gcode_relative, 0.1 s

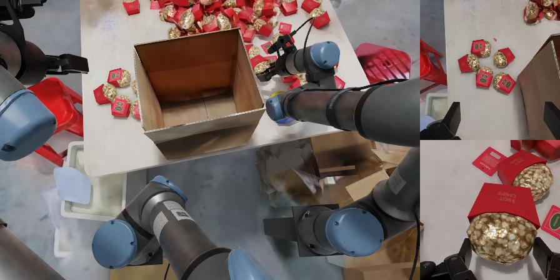R 600 -181 70, 44 35 -83, 62 -78 0, 68. L 372 363 435, 49 0 -87, 2 -100 1, 87. Camera 39 54 879, 33 0 -94, -5 -100 -1

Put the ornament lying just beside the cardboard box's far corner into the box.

T1 G91 G1 X0.3 Y0.5 Z1.7 A0.0 B0.0 C0.0 S51.8
